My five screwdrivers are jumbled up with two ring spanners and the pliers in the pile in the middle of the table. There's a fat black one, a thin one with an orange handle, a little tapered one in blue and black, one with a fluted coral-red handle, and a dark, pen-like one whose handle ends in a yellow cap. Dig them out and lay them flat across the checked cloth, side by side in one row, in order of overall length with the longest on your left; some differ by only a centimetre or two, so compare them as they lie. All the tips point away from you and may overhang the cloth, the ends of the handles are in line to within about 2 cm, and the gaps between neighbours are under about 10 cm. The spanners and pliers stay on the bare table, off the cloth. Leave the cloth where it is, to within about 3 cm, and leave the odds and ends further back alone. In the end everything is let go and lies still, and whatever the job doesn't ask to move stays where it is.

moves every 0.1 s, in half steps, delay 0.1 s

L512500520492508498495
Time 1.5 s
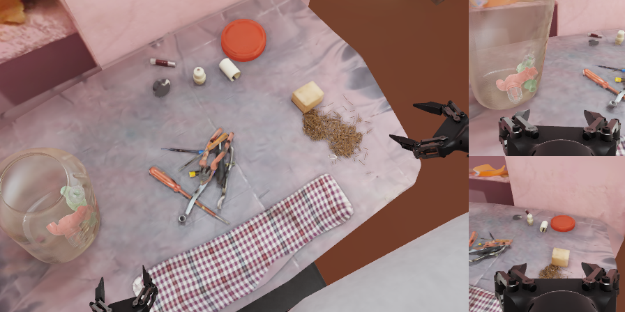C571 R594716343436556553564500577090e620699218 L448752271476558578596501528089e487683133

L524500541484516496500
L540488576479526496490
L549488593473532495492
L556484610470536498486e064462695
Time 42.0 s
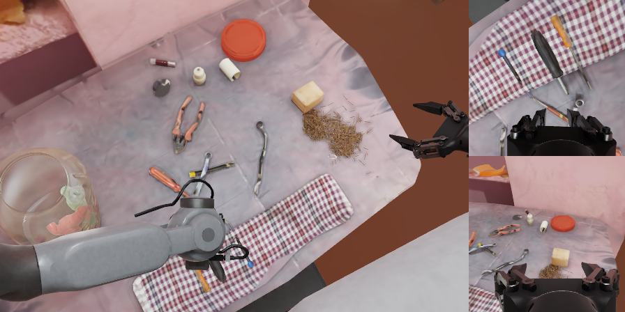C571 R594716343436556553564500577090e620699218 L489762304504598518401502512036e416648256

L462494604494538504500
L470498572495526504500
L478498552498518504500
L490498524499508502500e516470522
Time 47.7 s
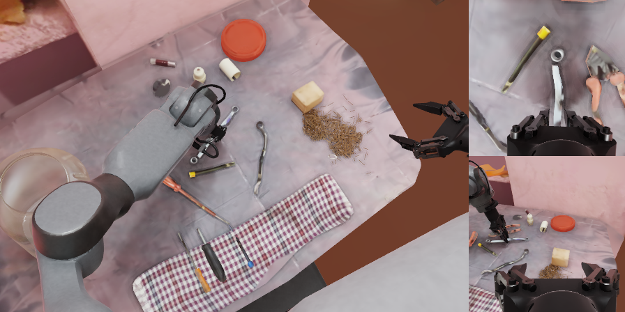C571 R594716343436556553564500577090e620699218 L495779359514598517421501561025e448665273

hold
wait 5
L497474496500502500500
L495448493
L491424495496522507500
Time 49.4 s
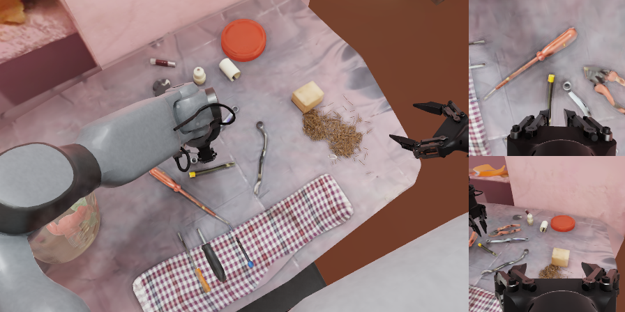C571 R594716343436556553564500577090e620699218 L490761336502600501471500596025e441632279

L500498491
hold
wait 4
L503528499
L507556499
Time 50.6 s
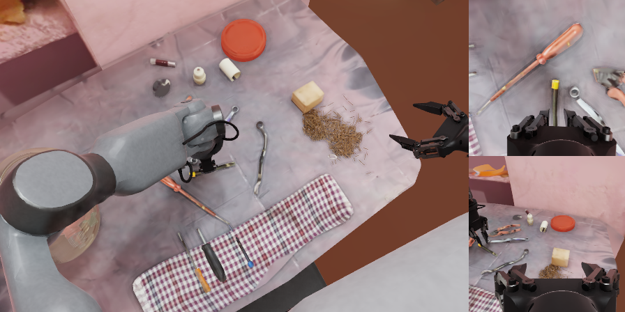C571 R594716343436556553564500577090e620699218 L490776335501600500474500596025e445642279

L505528503
L504526500
L505516498498498499474
L504506500498498499474
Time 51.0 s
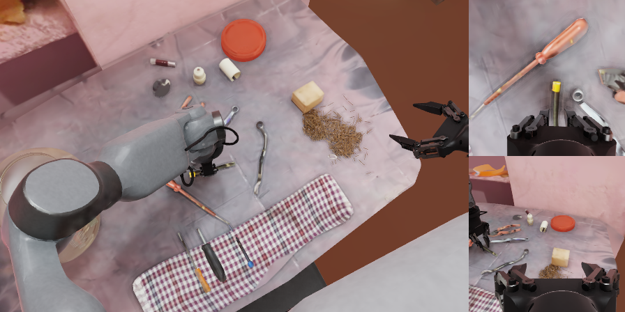C571 R594716343436556553564500577090e620699218 L490780335501600500473500596015e445648278

L504502500500500500485
L504502500500500500492
L505502498500500500492
L505502498500500500492
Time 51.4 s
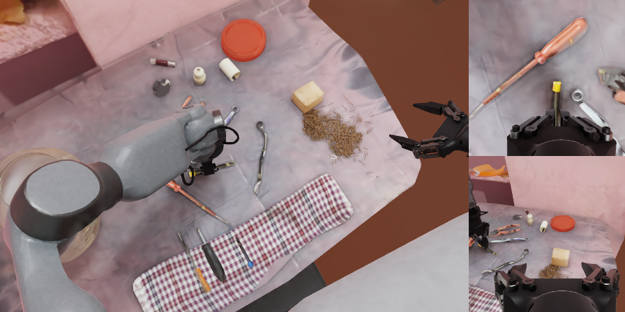C571 R594716343436556553564500577090e620699218 L490780335501600500473500596009e445648278

L503482499
L503460499
L501434503
L497422505
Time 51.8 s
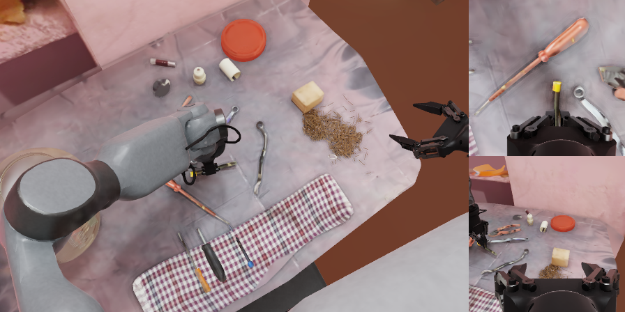C571 R594716343436556553564500577090e620699218 L491774335500600500473501596009e444644278

L501432503
L501444503
L500470500
L499488502
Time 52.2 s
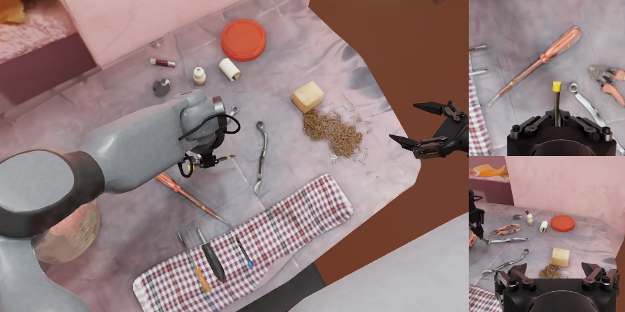C571 R594716343436556553564500577090e620699218 L491763335501600500473500596009e441637278

hold
hold
hold
hold
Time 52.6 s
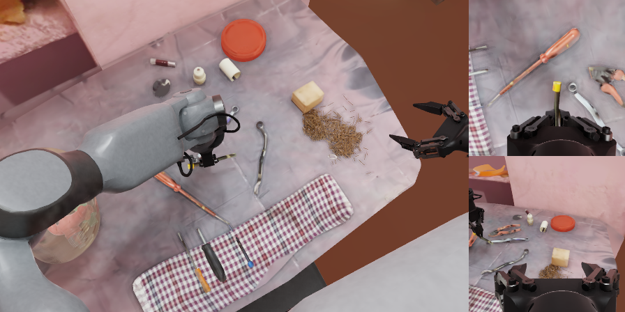C571 R594716343436556553564500577090e620699218 L491763335501600500473500596009e440636278

hold
L503498486501484498492
L507500470501468498492
L518504444499450497492
L518504430499438502492e518440514
L512502419500424504492e496468500
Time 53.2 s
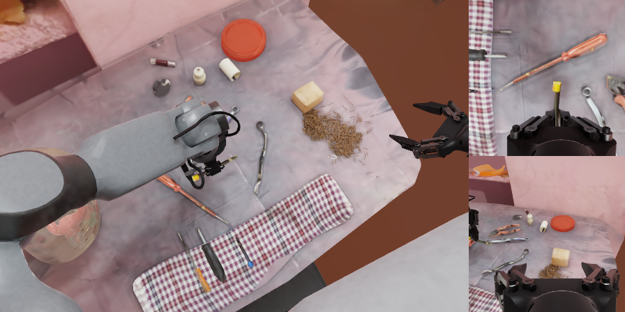C571 R594716343436556553564500577090e620699218 L494763328504600501444501583009e438633277

L513506401498412504492e471506483
L514506388496406503492
L519504384495402502492e456546468
L525504380496404500492e457564465
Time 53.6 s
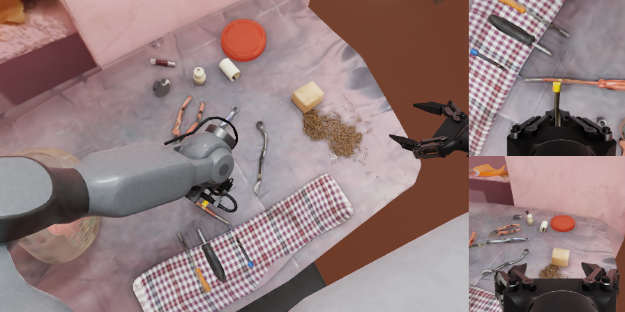C571 R594716343436556553564500577090e620699218 L496763312501600504407500536009e434635274

L528504388496414498492
L530504401497422496492
L528504411498424499492e478584460
L525508421498434499492e482586460
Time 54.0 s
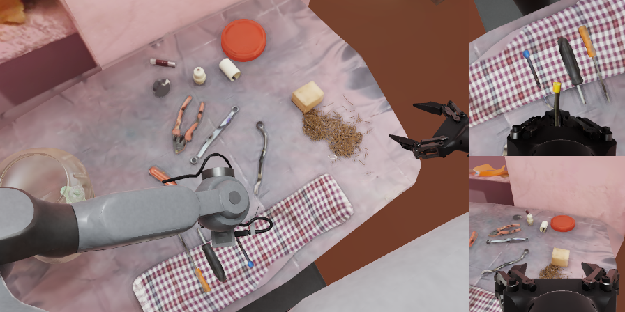C571 R594716343436556553564500577090e620699218 L500764293499600504403500474009e428647267

L528510424499444497492
L518532447498472499492
L515554458
L504552479
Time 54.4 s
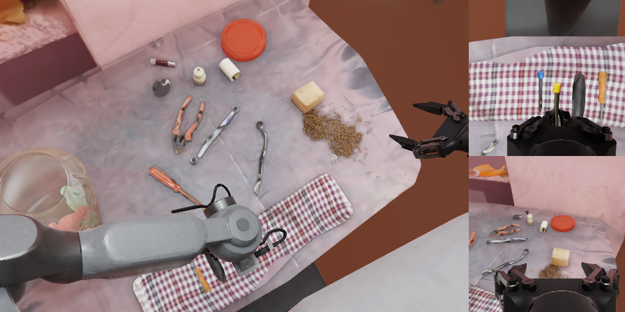C571 R594716343436556553564500577090e620699218 L504769282499600503412501452009e426659262

L501540489e506538485
L500530500e502534483
L498528495
L498516499500498500514
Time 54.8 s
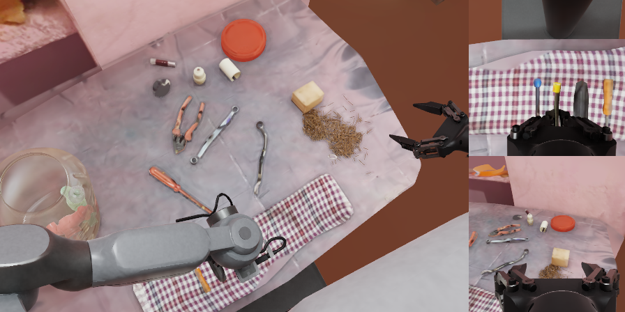C571 R594716343436556553564500577090e620699218 L504776281499600503412501452009e428664260

L498506499500500500514
L499504497500500500511
hold
hold
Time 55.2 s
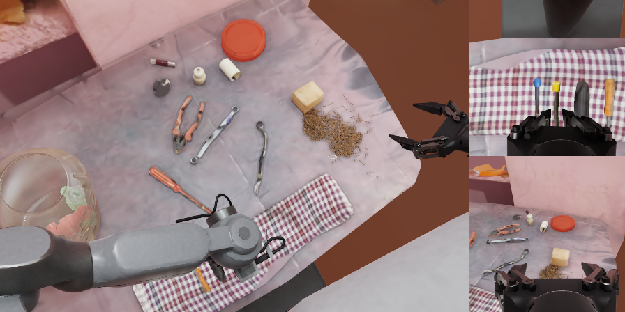C571 R594716343436556553564500577090e620699218 L504776281500600503413501452021e427665260

L499502497
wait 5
L500474500
L500446500
L489424521504490502500
L476420537505482503500
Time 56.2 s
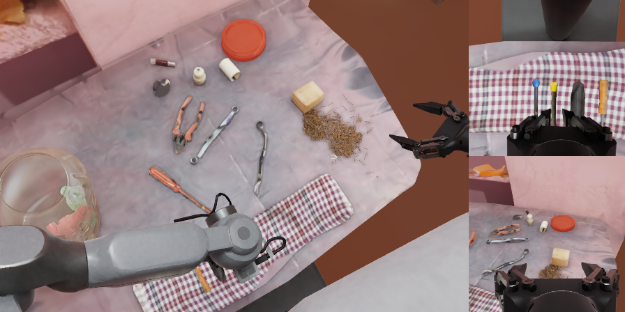C571 R594716343436556553564500577090e620699218 L503768281498600503414500449021e425662259

L451448569507478504508
L429476594507476504508
L415492605507474504510
L415494609507474504506
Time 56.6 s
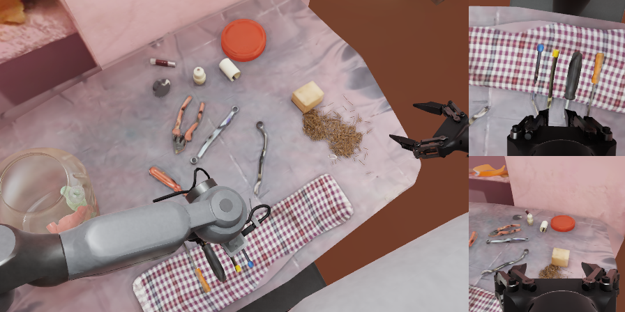C571 R594716343436556553564500577090e620699218 L490762296495600506424500435029e421656258

L414494607506474505508
L413494608506474505505
L423494598506476505506
L430494588504478505500
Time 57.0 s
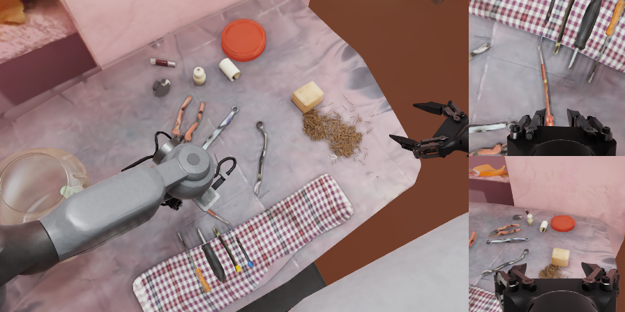C571 R594716343436556553564500577090e620699218 L473762316490599508436500423037e420654258

L456494563504484502500
L466494548504488502500
L488496523
L498496513
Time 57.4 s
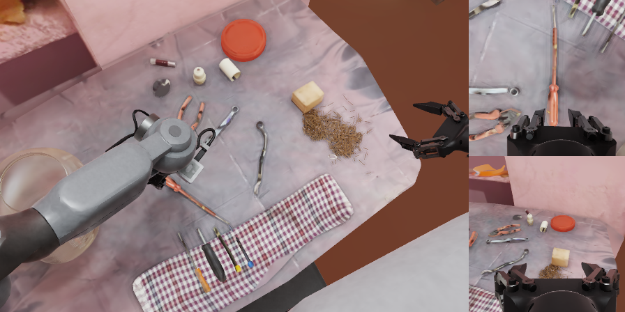C571 R594716343436556553564500577090e620699218 L466762324488599508443500418039e421653259

L504496506
L504496506
L504496505
L504496505
L504496505
L503496504
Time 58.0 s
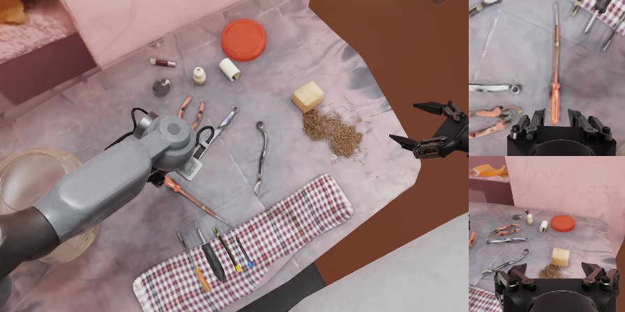C571 R594716343436556553564500577090e620699218 L467761325488599509443500418039e421653259

hold
hold
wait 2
L496528503
L494556504
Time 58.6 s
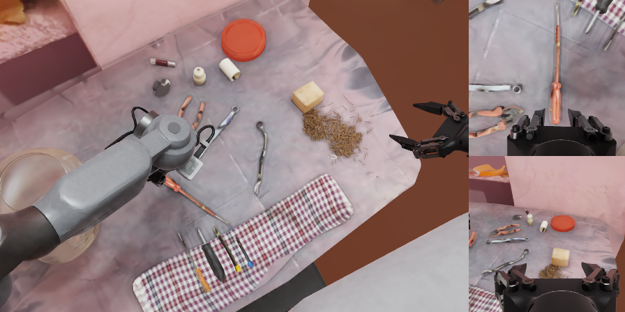C571 R594716343436556553564500577090e620699218 L467762327488599510443501418039e422655260

L490574497
L488576496
L489556499
L490540497
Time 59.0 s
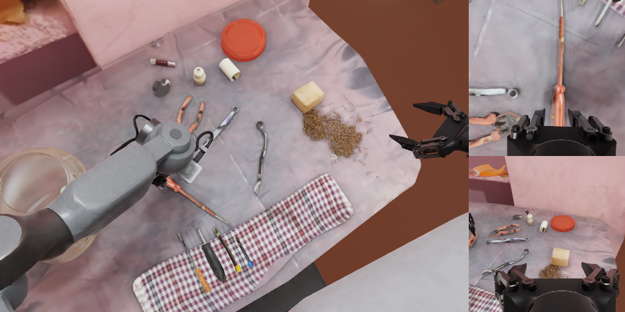C571 R594716343436556553564500577090e620699218 L465775327488599509443501418039e425660260

L494530499
L497530496e508526493
L498520495499502502460e505522491
L501508494498500499460
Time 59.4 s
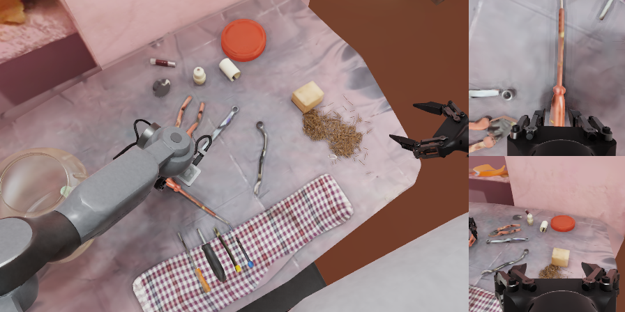C571 R594716343436556553564500577090e620699218 L465780327488599509442501418027e427663260

L499502497500500500473
L499502497500500500480
L497504496500500500480
L498504495500500500480
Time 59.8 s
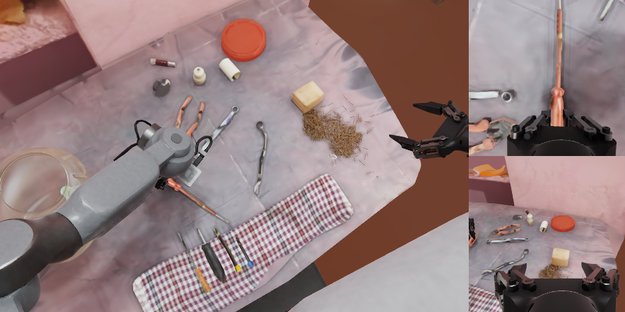C571 R594716343436556553564500577090e620699218 L465780327488599509442501418021e426664259

L499482497
L501462498
L500436504
L500424504
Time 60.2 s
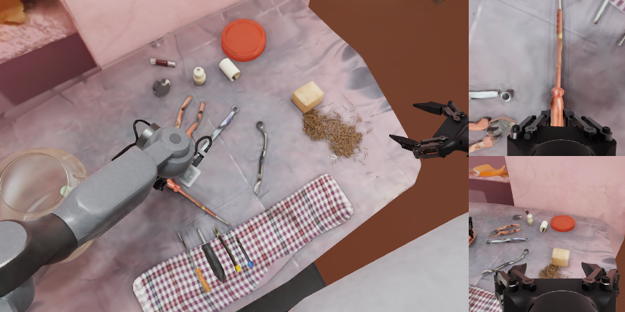C571 R594716343436556553564500577090e620699218 L464774326488599509442500418021e424661259

L502432505
L502446505
L501470503
L498488504
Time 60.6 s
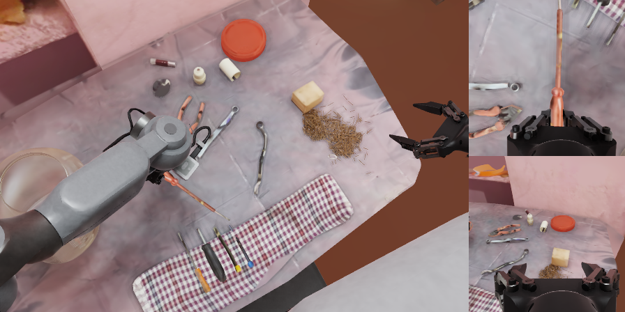C571 R594716343436556553564500577090e620699218 L465763327488599509442501418021e421656258

hold
hold
L508496484495484493490
L517494466489470486490
L531494448489454474490
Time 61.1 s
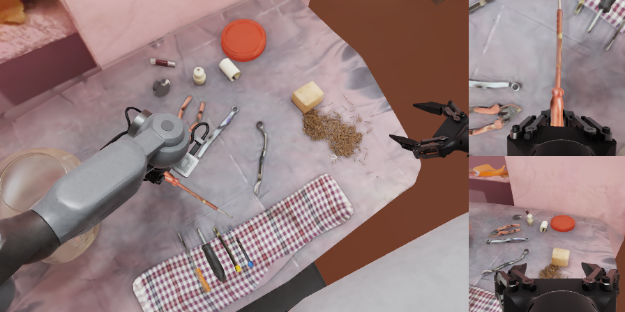C571 R594716343436556553564500577090e620699218 L466762324493600505451500413021e419658255

L541496433488442467490
L545494424489434461490
L551492423493432456490
L545494420501430462490
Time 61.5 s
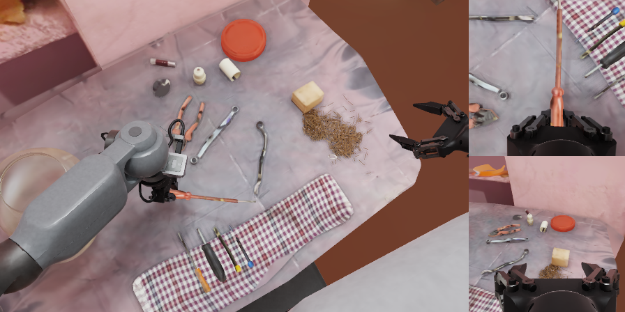C571 R594716343436556553564500577090e620699218 L476761309520598500498501400021e413664241

L544494419505428469490
L527496417504422484490
L526494453501456494490
L492498444498434508490e462312575
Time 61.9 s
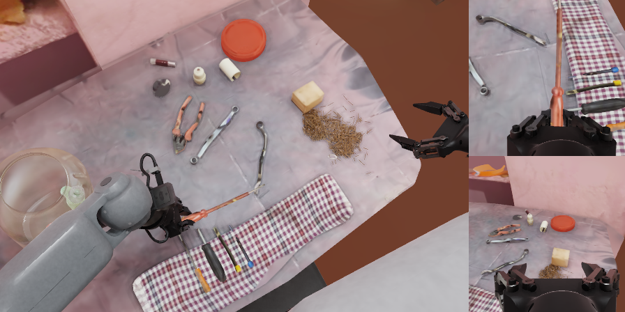C571 R594716343436556553564500577090e620699218 L489759299536592514535500406021e405663226

L467512416494406512490e471366530
L467516389490388511490e476452472
L461518379483380516490e487512455
L462520373475376519490e499546459
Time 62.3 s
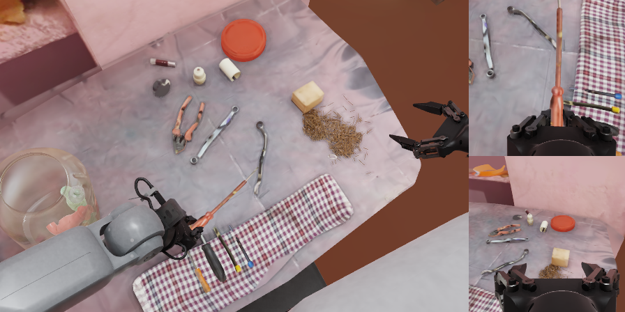C571 R594716343436556553564500577090e620699218 L488759293526592529573500432021e402650231

L464520374460376520490e514558487
L462522377447378520490e522558509
L463520393441386515490e522548514
L471516411443396507490e518538509
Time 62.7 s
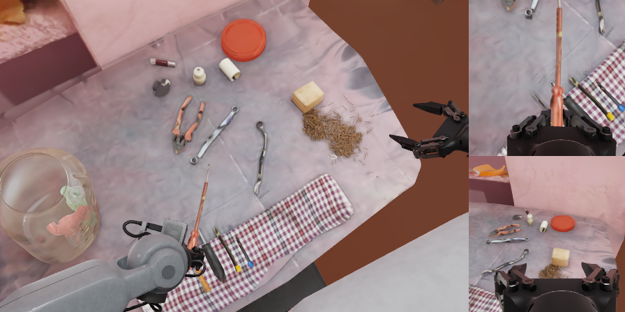C571 R594716343436556553564500577090e620699218 L483762278503599515600498494021e403657229

L477518439452408498490
L481518472468426493490
L478538482482456495490
L480558483492482498490
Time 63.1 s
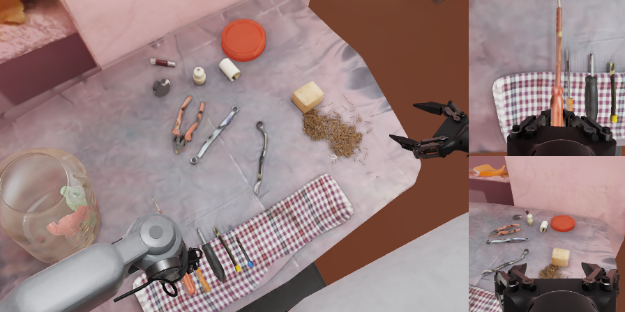C571 R594716343436556553564500577090e620699218 L479767269505599490589500546021e404662227

L492554485496494498490
L494542490
L497530496
L501528498
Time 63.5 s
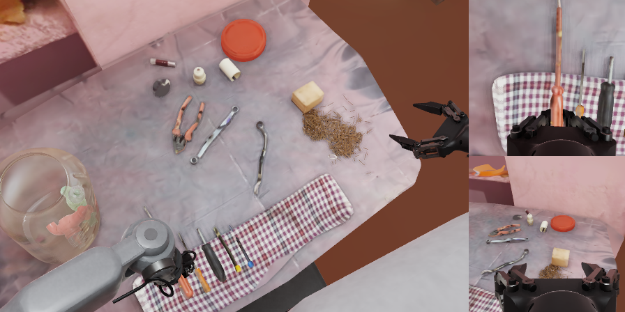C571 R594716343436556553564500577090e620699218 L477776267506599489587500549021e405665225

L502516496500502500514
L502506496500502500514
L502502496500500500512
L502502496
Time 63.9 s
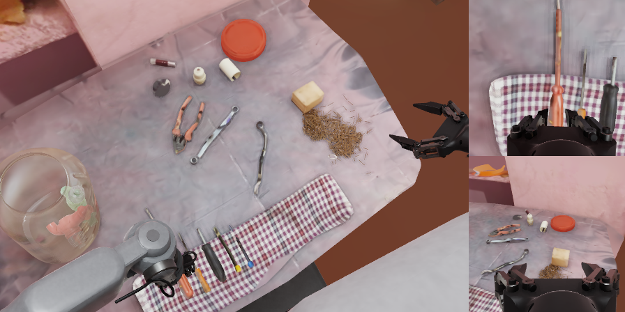C571 R594716343436556553564500577090e620699218 L477777267506599489587500548033e406666226

L502502496
hold
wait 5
L498476504
L497450505503500504500
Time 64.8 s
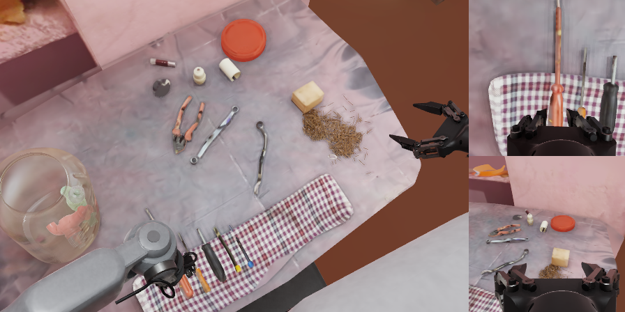C571 R594716343436556553564500577090e620699218 L478777266506599488587500548033e405664225

L491422509507500504516
L491408504508500502516
L462412487509500505529
L438418473509502505521
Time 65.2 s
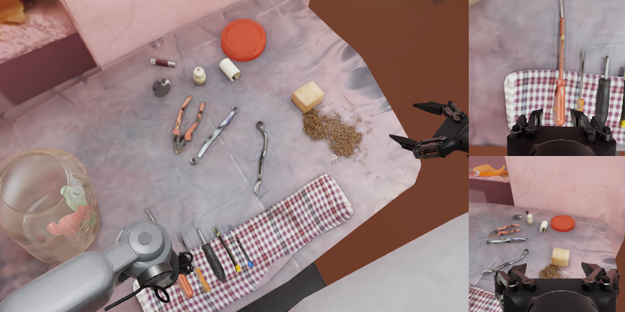C571 R594716343436556553564500577090e620699218 L474761265503600493587501549054e401657218

L427434463509502505528
L431444467509500505518
L452460475506500501517
L467472485504500500509
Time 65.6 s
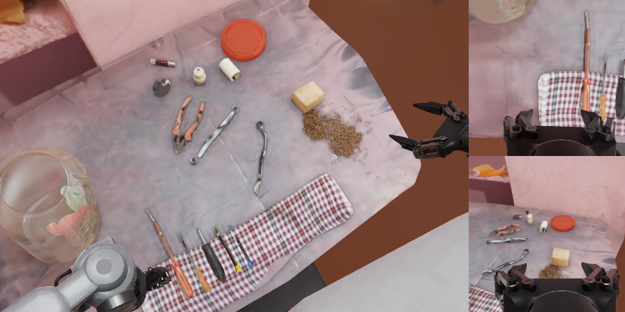C571 R594716343436556553564500577090e620699218 L460750258501600498587501549083e396648203

L484486496502500501505
L494492504
L499496506
L498496504
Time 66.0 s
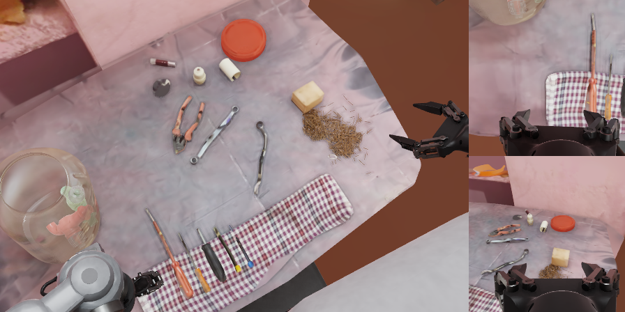C571 R594716343436556553564500577090e620699218 L458748257500600498587501549088e395645198

L498496504
L498498504
L498498504
hold
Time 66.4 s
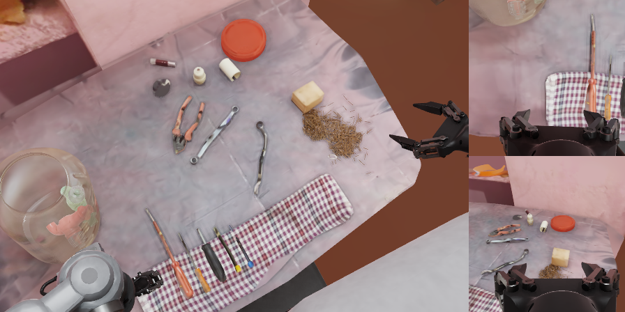C571 R594716343436556553564500577090e620699218 L458748257500600498587501549088e395645198

hold
hold
hold
hold
